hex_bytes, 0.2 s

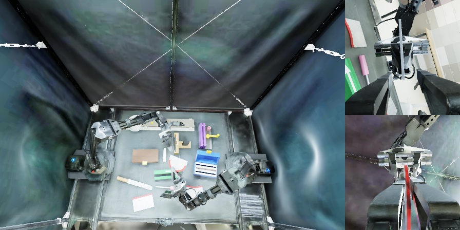R 18 1045 177, -46 -22 86, -23 -91 -35, 4. L 13 1006 276, 44 24 -87, -23 -90 -37, 31. Camera 1239, 1 90 44, 100 -2 0

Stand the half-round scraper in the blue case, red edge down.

7FA7FA801800800800FFF7DE7F286F7E18047DB85D
